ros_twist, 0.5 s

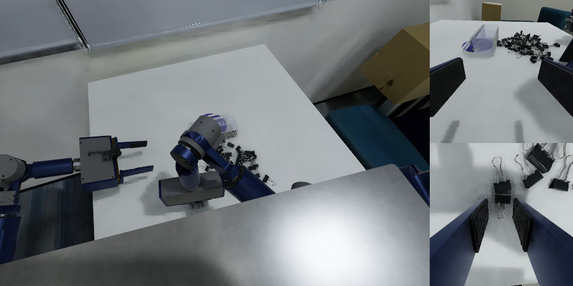R 298 -3 24, 1 0 -100, -7 -100 0, 28. L 464 124 85, 12 -93 -35, -99 -12 0, 86. Base. Head -14 58. Camera 117 -14 655, 51 -13 -85, -24 -97 0

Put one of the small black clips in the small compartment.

right_twist: {linear: {x: 0.012, y: -0.005, z: -0.012}, angular: {x: 0.00, y: 0.00, z: 0.01}}
right_gripper: {position: 0.027}
left_twist: {linear: {x: 0.000, y: 0.000, z: 0.000}, angular: {x: 0.00, y: 0.00, z: 0.00}}
left_gripper: {position: 0.086}
cmd_vel: {linear: {x: 0.000, y: 0.000}, angular: {z: 0.000}}
head: {pan: 0.00, tilt: 0.00}
